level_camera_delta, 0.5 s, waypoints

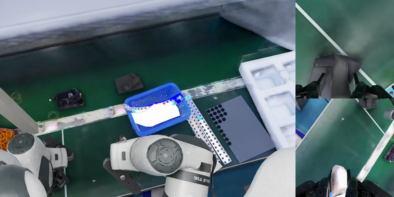R -57 818 228, -27 92 27, -73 -38 57, 28. L -360 1006 177, -6 99 -9, 85 0 -53, 56. Camera 1045, 0 89 46, 100 0 0

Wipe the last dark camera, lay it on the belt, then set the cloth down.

R500501501500500500473 L500508502500499500455
